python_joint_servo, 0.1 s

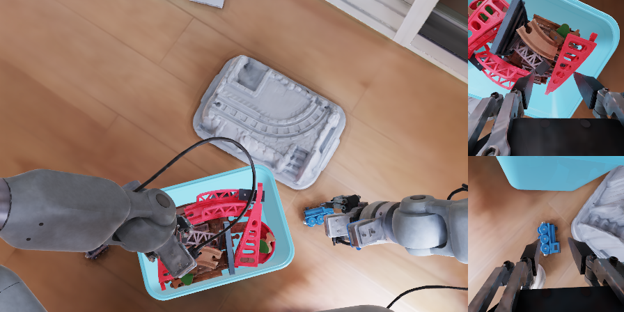R joints -17 29 -78 104 9 -18 -7, 291 -171 96, 25 38 -89, 95 7 30, 42. L joints -33 -57 119 -116 0 19 32, 266 153 179, -2 -6 -100, -49 87 -4, 56. Camera 117 53 1445, 24 -3 -97, -14 -99 0
right.servo_j([-0.296, 0.502, -1.357, 1.813, 0.159, -0.307, -0.120])
right.gripper.move(0.042)
left.servo_j([-0.574, -0.987, 2.069, -2.025, -0.005, 0.332, 0.564])
left.gripper.move(0.056)

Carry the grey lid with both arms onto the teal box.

right.servo_j([-0.311, 0.496, -1.301, 1.779, 0.304, -0.266, -0.112])
left.servo_j([-0.553, -0.929, 2.013, -1.999, -0.088, 0.372, 0.532])
